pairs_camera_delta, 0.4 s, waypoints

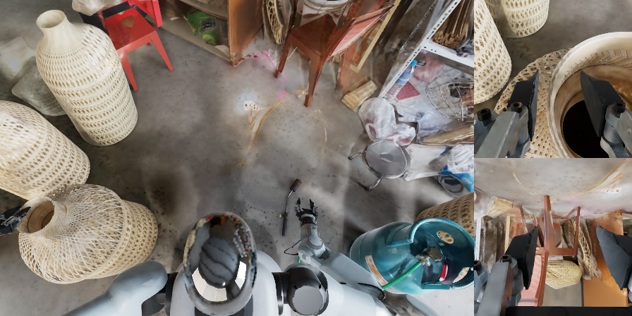R 320 198 1211, 13 -51 85, -99 -15 6, 50. L -759 178 906, 5 -41 91, 100 8 -2, 34. Camera 1554, 1 -44 -90

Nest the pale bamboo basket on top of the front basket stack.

R: position x=+0 y=+0 z=+0 rotation rx=-0.1 ry=+0.0 rz=+0.0 grip=+1 | L: position x=+2 y=-5 z=-16 rotation rx=-0.1 ry=+0.1 rz=+0.0 grip=+2
